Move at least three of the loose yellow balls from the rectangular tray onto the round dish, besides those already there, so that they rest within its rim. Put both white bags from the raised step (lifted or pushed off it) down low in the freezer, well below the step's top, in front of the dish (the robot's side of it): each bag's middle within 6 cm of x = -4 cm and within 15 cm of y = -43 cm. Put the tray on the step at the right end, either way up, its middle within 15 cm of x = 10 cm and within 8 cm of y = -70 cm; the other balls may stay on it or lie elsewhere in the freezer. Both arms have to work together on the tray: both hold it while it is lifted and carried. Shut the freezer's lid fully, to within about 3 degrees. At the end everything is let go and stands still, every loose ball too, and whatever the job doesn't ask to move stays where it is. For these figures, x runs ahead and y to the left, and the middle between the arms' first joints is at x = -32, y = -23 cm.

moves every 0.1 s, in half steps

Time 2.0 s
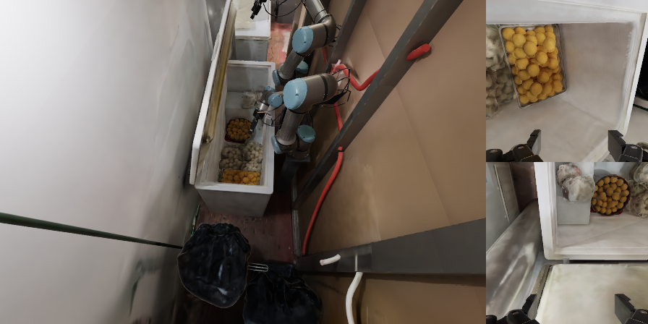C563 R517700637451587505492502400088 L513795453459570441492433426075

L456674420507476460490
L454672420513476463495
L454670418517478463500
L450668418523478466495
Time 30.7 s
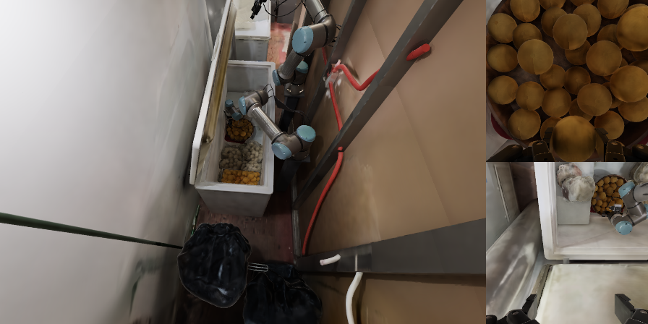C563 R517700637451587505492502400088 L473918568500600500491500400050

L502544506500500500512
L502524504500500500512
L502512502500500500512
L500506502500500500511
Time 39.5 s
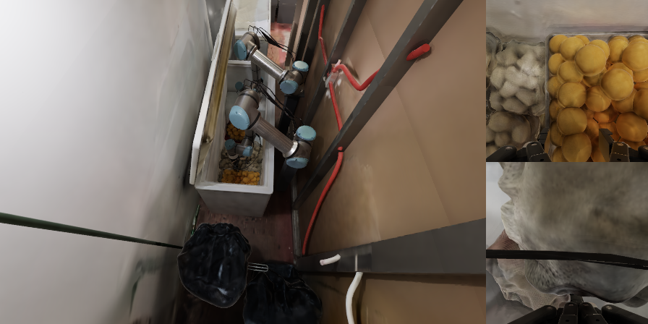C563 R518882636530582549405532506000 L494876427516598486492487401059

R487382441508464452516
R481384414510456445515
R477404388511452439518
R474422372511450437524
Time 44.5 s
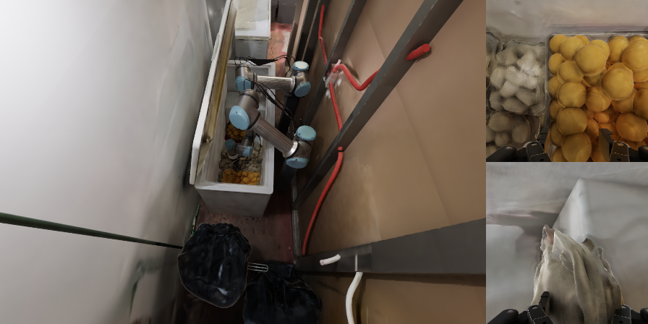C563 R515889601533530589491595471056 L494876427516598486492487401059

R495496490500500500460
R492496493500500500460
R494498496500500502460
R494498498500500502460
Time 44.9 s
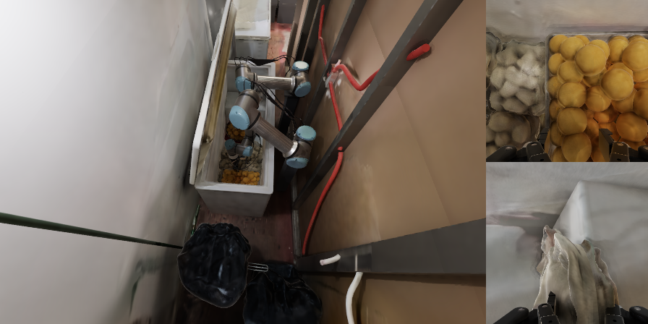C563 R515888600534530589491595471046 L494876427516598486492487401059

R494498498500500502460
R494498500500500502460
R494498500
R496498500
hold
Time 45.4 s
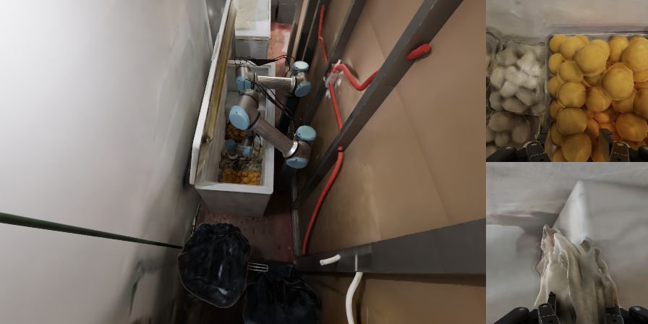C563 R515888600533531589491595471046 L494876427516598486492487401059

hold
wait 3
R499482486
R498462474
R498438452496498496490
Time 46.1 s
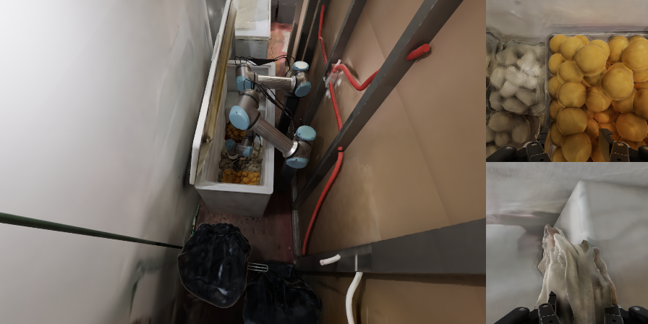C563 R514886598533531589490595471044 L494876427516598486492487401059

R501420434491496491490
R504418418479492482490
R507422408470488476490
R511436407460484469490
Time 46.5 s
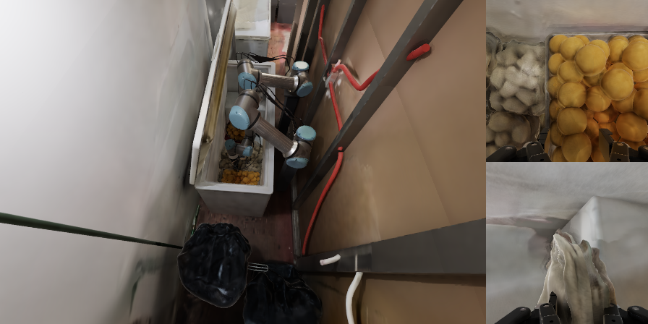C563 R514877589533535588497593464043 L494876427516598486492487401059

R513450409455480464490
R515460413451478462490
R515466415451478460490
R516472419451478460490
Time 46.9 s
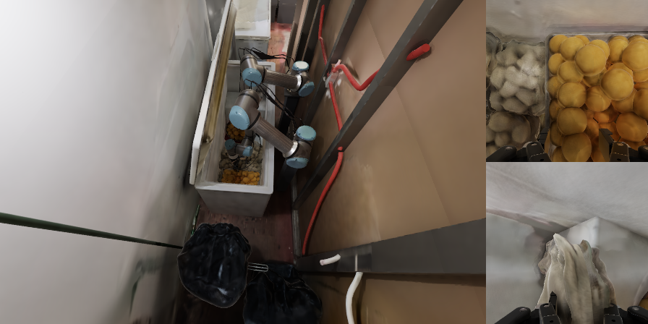C563 R515871578532547582514584447043 L494876427516598486492487401059

R518476421451476460490
R522482425451476460490
R524486428451474460490
R525492432451474460490
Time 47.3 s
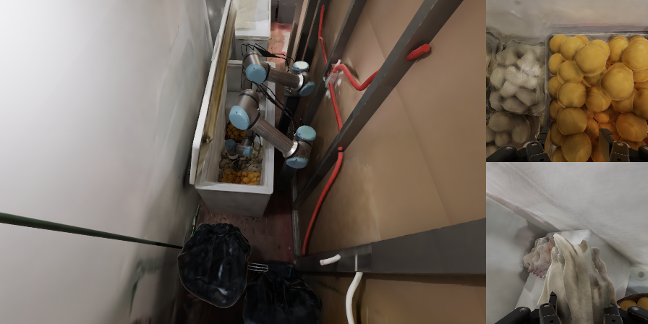C563 R517869569533558575532567434043 L494876427516598486492487401059

R527498434451474460490
R531504438451472462490
R535508441451472462490
R536514445451470462490
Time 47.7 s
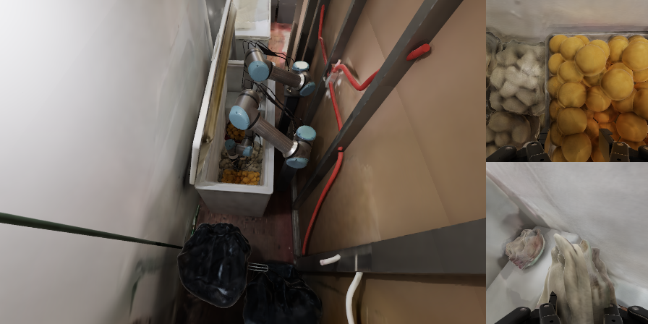C563 R521869562535567566549546426043 L494876427516598486492487401059

R538518447453468462490
R540522449453468462490
R542526451453468462490
R544526451453468464490
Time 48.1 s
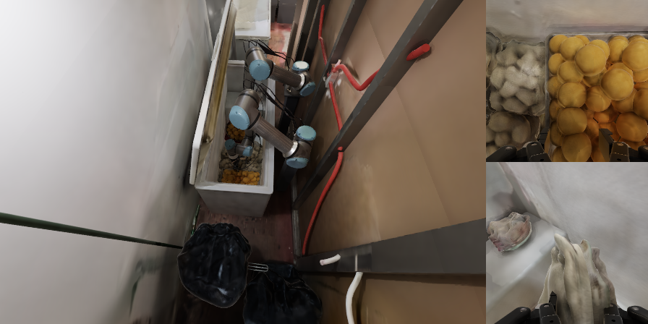C563 R525871555538573556565523427043 L494876427516598486492487401059

R544528453453468464490
R544530453453468464490
R544532453453468464490
R548552454455468462490
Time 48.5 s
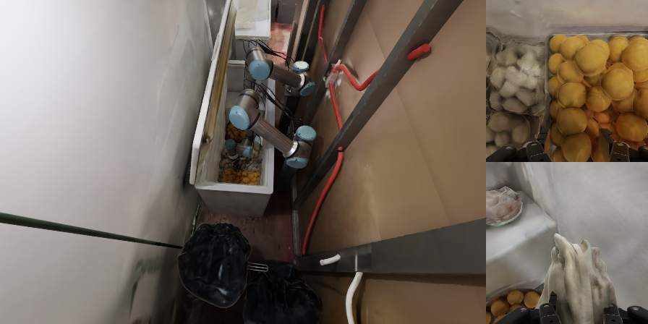C563 R530875550542578547576498435043 L494876427516598486492487401059

R552572454455468462490
R547598460464474471490
R541618467472482478490
R536632477483488487490
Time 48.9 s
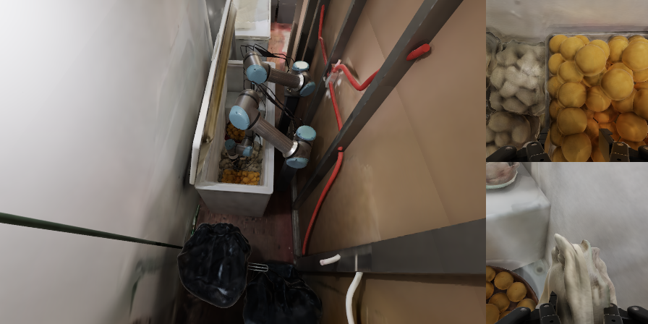C563 R535885545547579539581479445043 L494876427516598486492487401059

R531640482491494491490
R525636488494496496490
R521630492
R516616495
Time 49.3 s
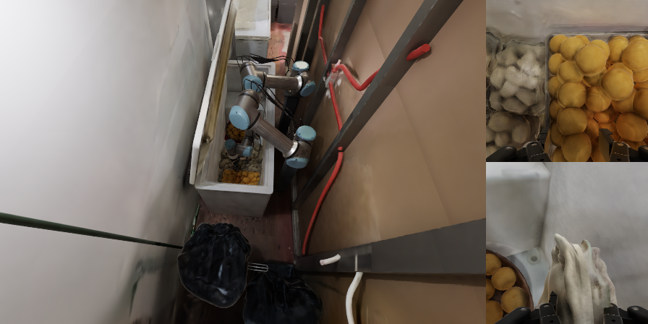C563 R538901543548579538581475447043 L494876427516598486492487401059

R512604499
R510592499
R508586501
R506564500500500498533
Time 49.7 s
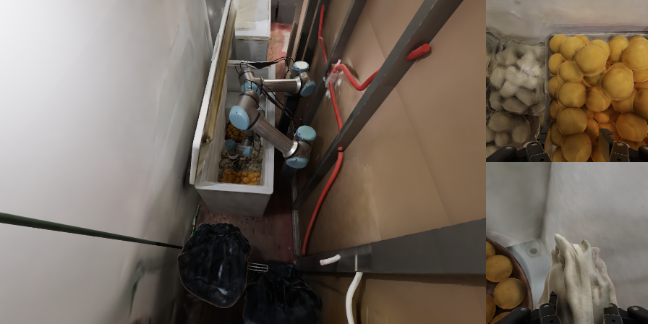C563 R538912543548579538582475448043 L494876427516598486492487401059

R506544500500500498533
R506526500500500498533
R506514500500500498533
R506506500500500500526
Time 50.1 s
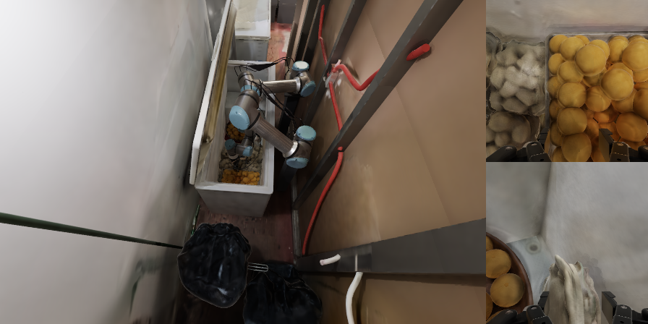C563 R539916543549579538581475448069 L494876427516598486492487401059

R504504500500500500512
hold
hold
hold
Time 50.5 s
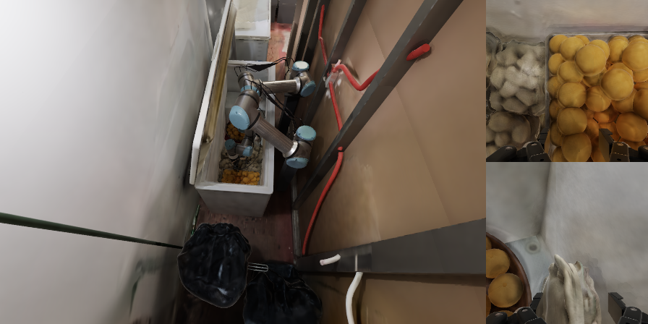C563 R539917543549579538581475448076 L494876427516598486492487401059

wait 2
R489478491
R475458482
R458426477
R444400474
R440372499
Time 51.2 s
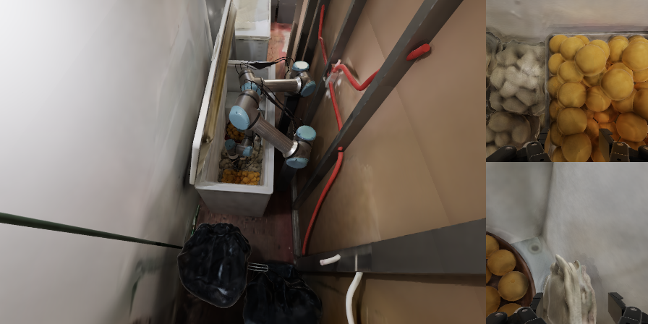C563 R535910540549579538581475448076 L494876427516598486492487401059

R440354525
R445340556
R448334578502502500500
R452338599504514506495
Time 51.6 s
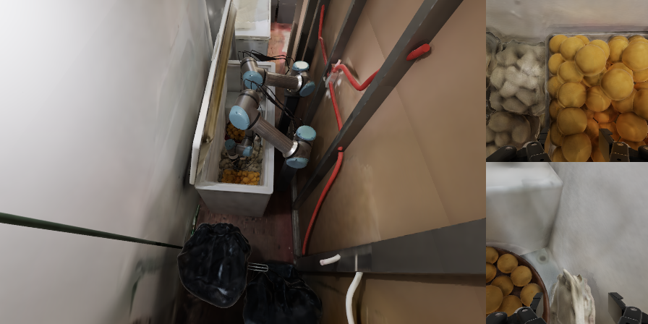C563 R528891545549579538581475447076 L494876427516598486492487401059

R453344613507524511495
R458364623513540519488
R462384629516552525488
R468410628520562532486
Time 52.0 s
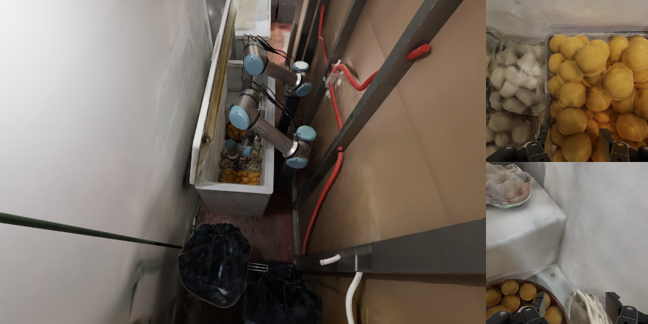C563 R523875559549580534574483435068 L494876427516598486492487401059

R472432622523568534486
R477448617523570536486
R477458613523572536487
R479464611523574536485
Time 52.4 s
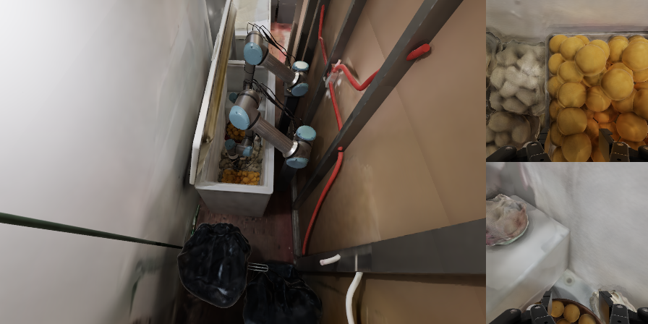C563 R520868573546584528554499416055 L494876427516598486492487401059

R480468609523574538487
R480468609523574538485
R480470607523574538486
R480470609523574536486
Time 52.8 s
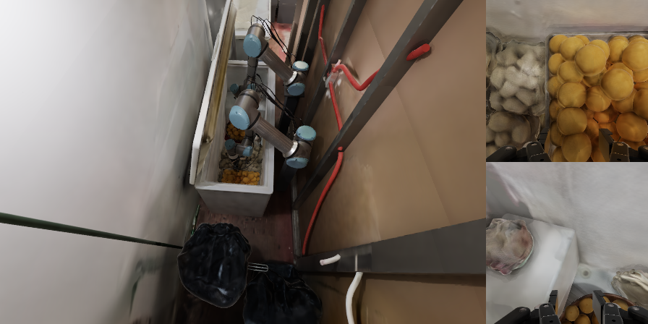C563 R518864586540589523524514404041 L494876427516598486492487401059

R480470609523574536487
R480468609523574536486
R480468609523574536487
R480468609525574536486
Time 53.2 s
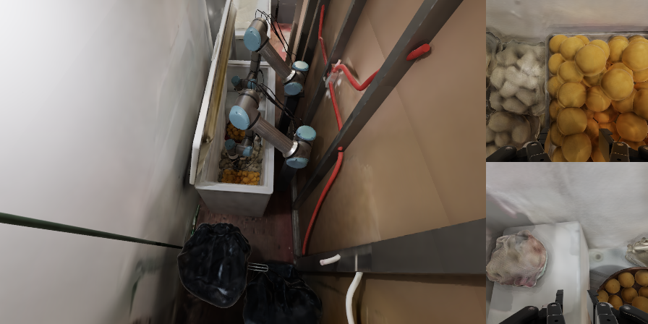C563 R515861599533592521491525404027 L494876427516598486492487401059

R480468609525574536486
R480468609525574538486
R480468609523574538487
R480468609523572538486
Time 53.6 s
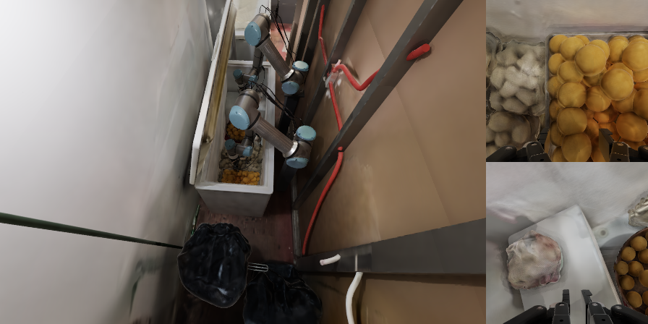C563 R513857612525594521458530414014 L494876427516598486492487401059

R480470607523572536487
R483472595520562532489
R486476581518554527490
R490482557513538519495
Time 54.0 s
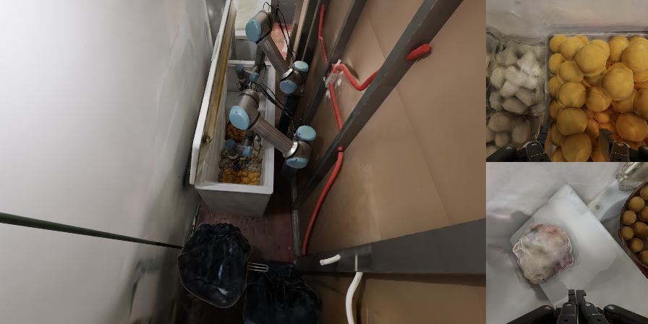C563 R511854623518595524433530432003 L494876427516598486492487401059

R493488538507524513500
R496494522504514506500
R497496512502506504500
R498498506
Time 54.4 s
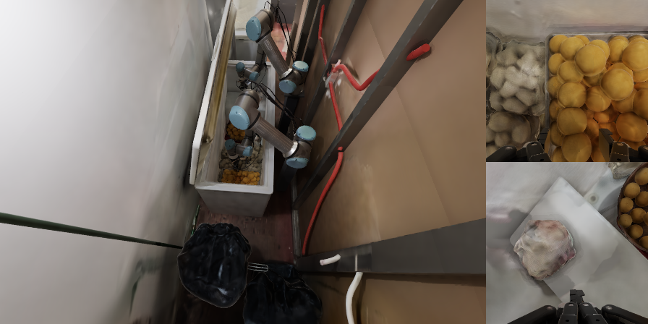C563 R510853626517596524427529438001 L494876427516598486492487401059

R498498504
hold
hold
hold
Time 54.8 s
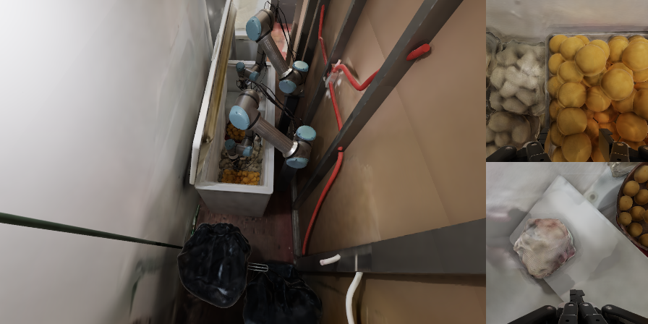C563 R510853627516596525427528438001 L494876427516598486492487401059

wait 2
R507516515506502494500
R516530529513506491500
R528558556523510484500
R538582579534514479500
R547602596540518473500
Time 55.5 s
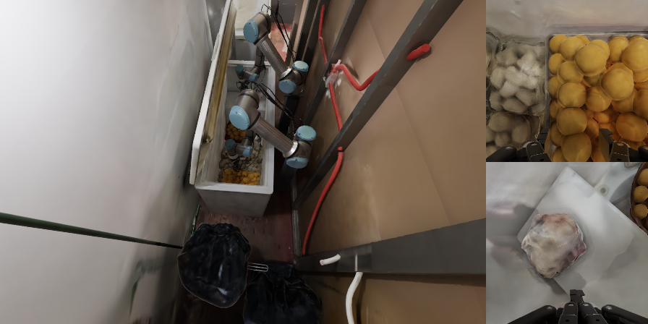C563 R513859633522592532427537443001 L494876427516598486492487401059

R554614608547520470500
R554622605545520469500
R552626600540518471500
R546626582530514478500
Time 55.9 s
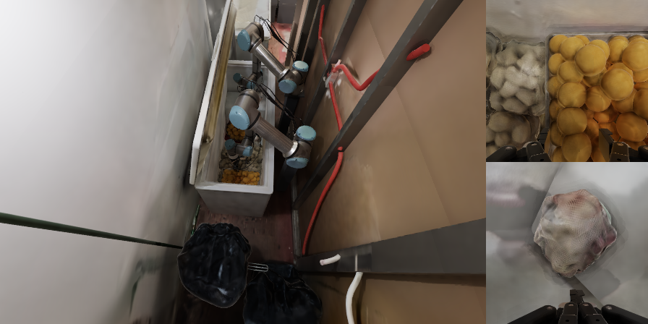C563 R519873645536581545428555458001 L494876427516598486492487401059

R537624563519508483500
R531612543511504487500
R528600526505502488500
R537574511501500486500
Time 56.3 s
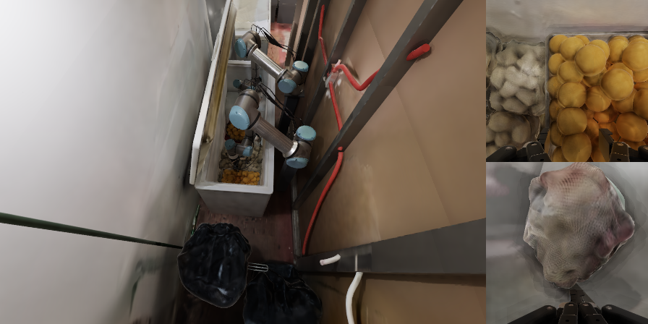C563 R523886651542576549431562463001 L494876427516598486492487401059

R548552502499500482500
R546530479499500482500
R541518459499500482500
R533510442499500484500
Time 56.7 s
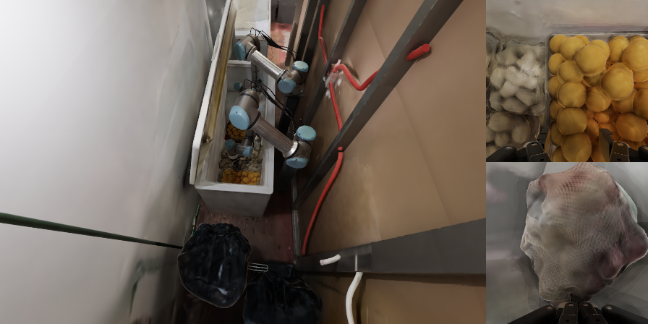C563 R528891650548573549435567463001 L494876427516598486492487401059

R526506430499500488500
R518504443499500490500
R513502461498500494500
R508500477
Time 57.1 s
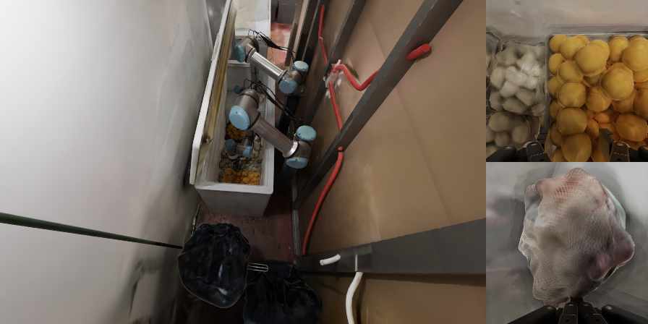C563 R530891643551571548438569463001 L494876427516598486492487401059

R505500488
R502500494
hold
hold
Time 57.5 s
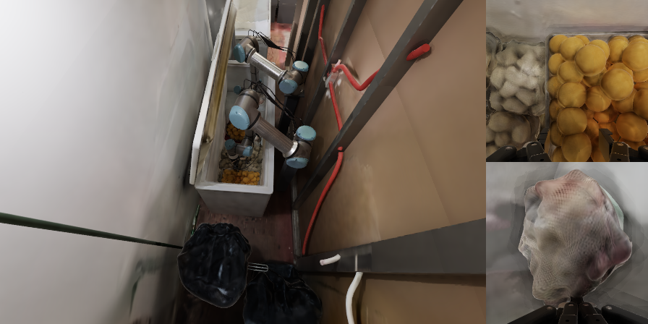C563 R531891642551571548439570463001 L494876427516598486492487401059

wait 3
R511500515500500496500
R522502530500500494500
R539502537499500488500
R553502540499500484500
R560502527498500480500
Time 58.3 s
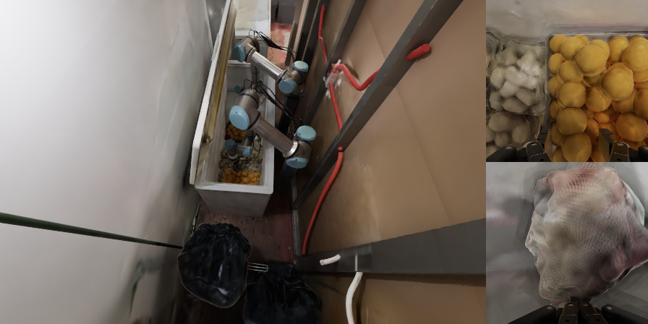C563 R535891646554569548442572462001 L494876427516598486492487401059

R565500511498500478500
R552500482497500482500
R540500455499500486500
R525500434499500490500
